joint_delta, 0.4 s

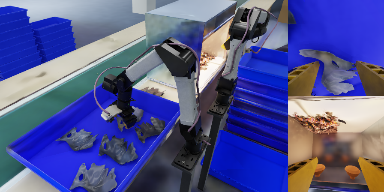R joints -97 94 81 -86 -56 77, 103 -469 230, 83 -2 -55, 0 100 -4, 94. L joints 4 102 61 -38 -2 -72, 341 222 29, 17 5 -98, 96 -23 16, 83. Camera -174 795 686, 46 -68 -56, -83 -56 -1

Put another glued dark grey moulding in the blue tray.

R500500500500500500501 L495471525444500503496
